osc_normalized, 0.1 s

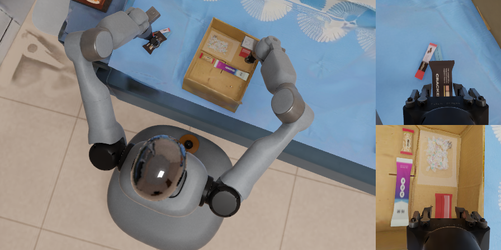R 652 -106 37, 24 21 -95, 97 -3 24, 50. L 536 301 51, 16 -10 -98, -43 -90 3, 47. Camera -54 -100 1737, 17 7 -98, 38 -93 0

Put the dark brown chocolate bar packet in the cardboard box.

[-0.056, -0.067, 0.141, -0.024, 0.011, 0.019, 0.02, -0.019, -0.098, 0.131, -0.016, 0.037, -0.148, 0.20]
